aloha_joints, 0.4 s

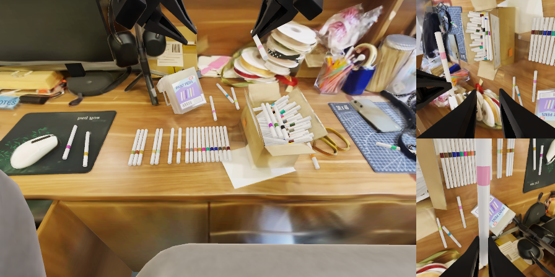R joints -88 31 -60 -56 17 -74 -76, 521 -40 291, -1 54 -84, -1 84 54, 8. L joints -70 59 -43 -90 20 -69 -72, 459 100 310, 0 -70 -71, 0 71 -70, 23. Torso joints 451. Base. Camera 65 59 441, 70 1 -71, 1 -100 0
[-1.229, 1.024, -0.755, -1.568, 0.341, -1.208, -1.265, 0.26, -1.539, 0.542, -1.044, -0.975, 0.293, -1.299, -1.329, 0.09, 0.451, 0.000, 0.000, 0.000]

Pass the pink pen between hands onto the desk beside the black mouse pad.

[-1.173, 0.853, -0.615, -1.540, 0.353, -1.093, -1.140, 0.26, -1.547, 0.489, -0.936, -0.917, 0.489, -1.257, -1.472, 0.00, 0.451, 0.000, 0.000, 0.000]
